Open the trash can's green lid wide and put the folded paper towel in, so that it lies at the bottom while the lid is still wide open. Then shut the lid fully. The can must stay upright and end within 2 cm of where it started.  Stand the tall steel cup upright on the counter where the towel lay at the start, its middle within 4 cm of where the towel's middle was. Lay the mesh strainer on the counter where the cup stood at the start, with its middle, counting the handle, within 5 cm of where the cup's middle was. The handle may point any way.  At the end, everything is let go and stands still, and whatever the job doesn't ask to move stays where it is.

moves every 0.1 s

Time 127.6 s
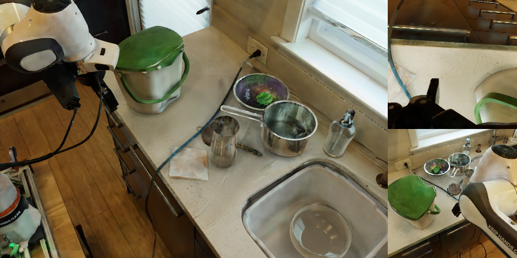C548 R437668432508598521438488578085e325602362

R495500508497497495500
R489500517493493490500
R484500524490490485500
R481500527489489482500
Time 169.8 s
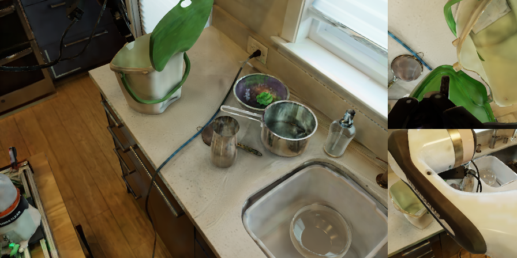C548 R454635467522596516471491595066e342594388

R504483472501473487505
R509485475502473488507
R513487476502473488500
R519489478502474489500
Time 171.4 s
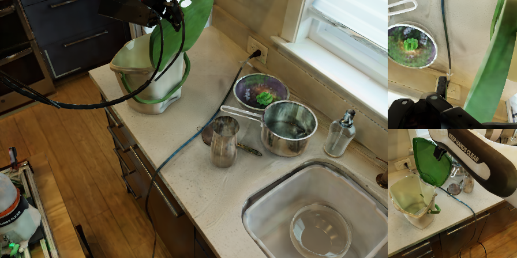C548 R482626461531590532416510553068e356592386

R498493544497500491481
R483490540494501488487
R476490533494501488489
R469495531494501487500
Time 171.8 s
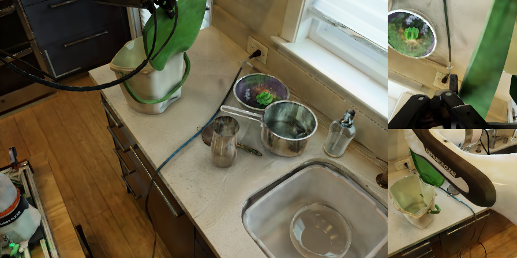C548 R478623472538589526417520552052e356592388

R466500529493501485500
R464506527492501484500
R462512527491500483500
R461517526491500483500
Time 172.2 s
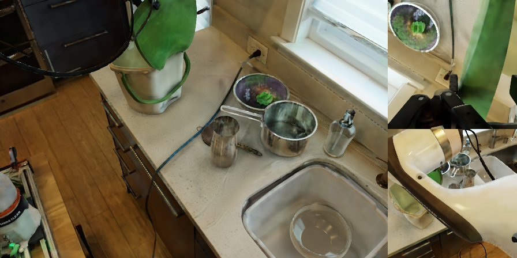C548 R468624481549585517421536549052e350593388

R463519524492500483500
R465523523492499483500
R467526521492499483500
R468528521492499483500
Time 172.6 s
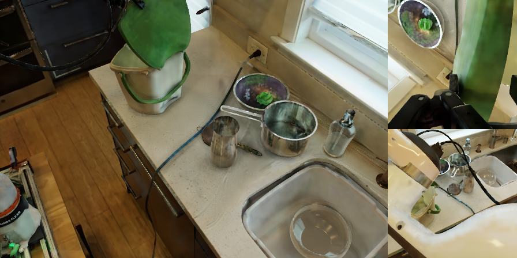C548 R457630489561579508427552544052e345593389

R478521513495499487500
R481524512495499487500
R483526511494499485500
R481530513493499484500
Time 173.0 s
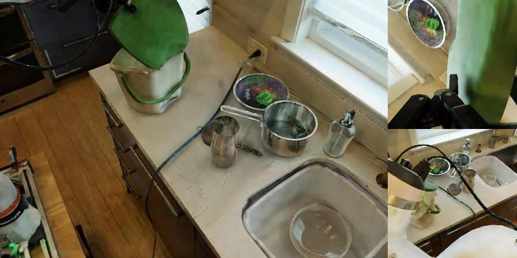C548 R451636493568573503433562540052e342594390

R477536515491499483511
R476539515491498483511
R480537512491498484508
R482540509491499485510
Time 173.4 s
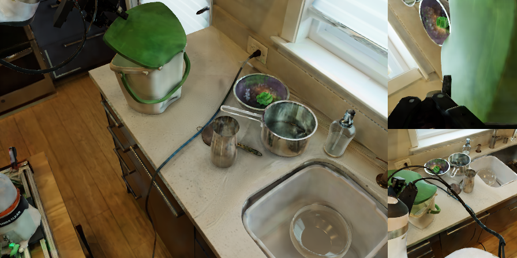C548 R444648498580560495445577532063e339595394

R485542508491499486510
R488537507493499488510
R491539506494499490510
R494538504495499492507
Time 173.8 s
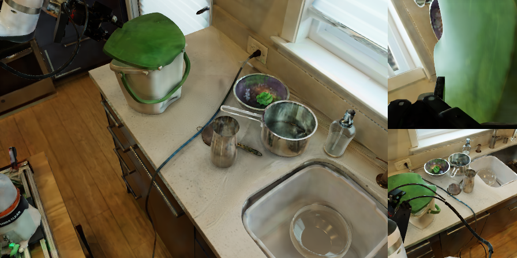C548 R440658500587549490455586525078e341595398

R496531503497498495505
R497530502499498497504
R499526501
R499524501
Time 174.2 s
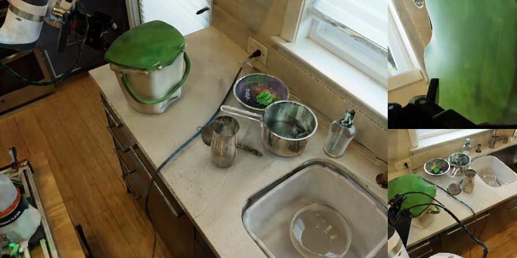C548 R440666500588546489457587523085e344595400

R499520501
R494514502
R491508502
R488505503
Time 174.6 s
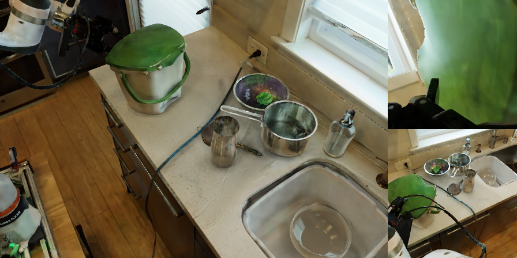C548 R440669500588546489457587523085e346595401

R486504503
R484503502
R484503502
R486503501
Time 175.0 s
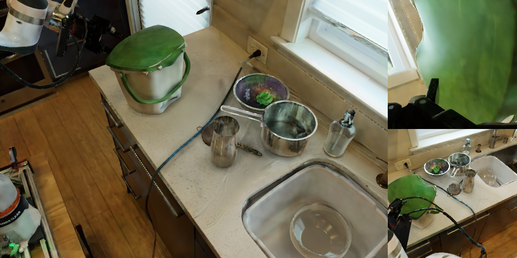C548 R438669501588546490457587523085e345595401

R488503500
R489503499
R490502499
R491503498
